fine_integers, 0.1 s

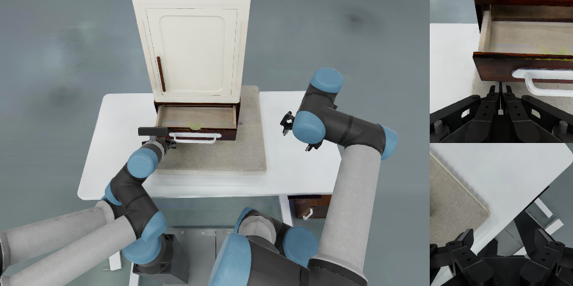R 330 -257 307, 0 -1 -100, -68 -73 1, 85. L 369 228 223, 71 1 -71, 2 -100 1, 1. Camera -146 23 1050, 53 1 -85, 2 -100 1
33012,-25714,30734,29147,-11418,67,8499,36917,22834,22268,28999,346,12061,120

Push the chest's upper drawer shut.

33004,-25710,30720,29147,-11418,61,8500,37243,23036,21638,29140,282,11979,12
